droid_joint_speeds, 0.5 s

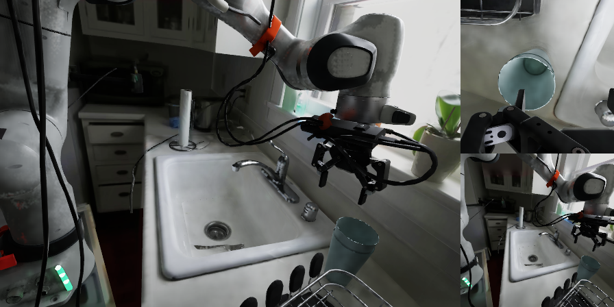R joints -10 12 -22 -107 -1 122 -29, 531 -333 225, 0 -12 -99, 0 99 -12, 88. Camera 60 -503 493, 58 70 -42, 80 -59 11

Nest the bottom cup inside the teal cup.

[0.00, 0.00, 0.00, 0.00, 0.00, 0.00, 0.00, 0.00]
